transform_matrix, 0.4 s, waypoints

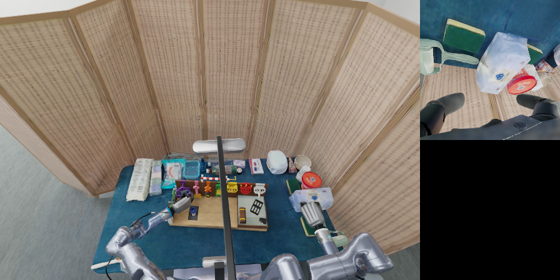R 310 -492 252, 41 -40 -82, 87 45 21, 65, tips -15 87 132, -23 144 135, -28 81 85, -45 82 78, -63 85 72. L 500 180 138, 87 9 -48, 10 -100 -1, 85, tips 0 74 139, 11 150 148, 16 84 79, 34 90 74, 51 88 66. Camera -105 22 1252, 69 -2 -73, -5 -100 -2
right matrix: -0.286 0.868 0.405 0.310 0.796 0.451 -0.404 -0.492 -0.534 0.207 -0.820 0.252; gripper: 0.065; thumb: -0.015 0.087 0.132; index: -0.023 0.144 0.135; middle: -0.028 0.081 0.085; ring: -0.045 0.082 0.078; little: -0.063 0.085 0.072
left matrix: 0.479 0.096 0.873 0.500 0.040 -0.995 0.087 0.180 0.877 -0.007 -0.480 0.138; gripper: 0.085; thumb: 0.000 0.074 0.139; index: 0.011 0.150 0.148; middle: 0.016 0.084 0.079; ring: 0.034 0.090 0.074; little: 0.051 0.088 0.066

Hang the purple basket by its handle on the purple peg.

right matrix: -0.287 0.868 0.406 0.310 0.796 0.452 -0.402 -0.492 -0.533 0.208 -0.820 0.252; gripper: 0.068; thumb: -0.015 0.088 0.131; middle: -0.028 0.082 0.085
left matrix: 0.481 0.097 0.871 0.500 0.037 -0.995 0.090 0.181 0.876 -0.011 -0.483 0.136; gripper: 0.046
